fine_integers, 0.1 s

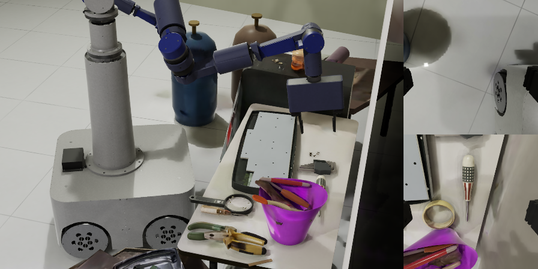R 583 -770 205, 14 -11 -98, 95 -27 17, 82. L 323 411 -199, 31 -2 -95, -2 -100 1, 82. Base. Head -56 50. Camera 77 -2188 1105, 10 84 -53, 99 -12 0
58331,-77019,20483,23727,17824,760,8200,32327,41087,-19919,30863,-240,4844,8200,0,0,0,-9824,8704

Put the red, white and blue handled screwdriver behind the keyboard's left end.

58323,-77026,20483,23721,17819,764,7934,32344,41066,-19912,30861,-252,4844,8200,-3,-4,-1,-9824,8704
